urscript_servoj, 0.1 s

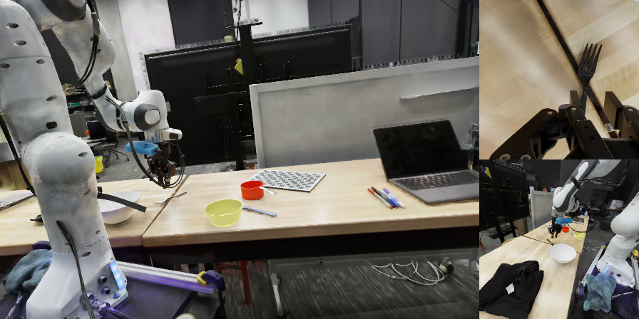R joints -28 -5 38 -150 15 148 12, 436 80 79, 2 8 -100, 24 97 9, 32. Camera -394 -567 395, 90 35 -25, 33 -93 -12
servoj([-0.4849, -0.0815, 0.6555, -2.6113, 0.2558, 2.5757, 0.2057])
rq_move(163)

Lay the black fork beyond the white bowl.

servoj([-0.5003, 0.0649, 0.6606, -2.5319, 0.0256, 2.6035, 0.4310])
rq_move(161)
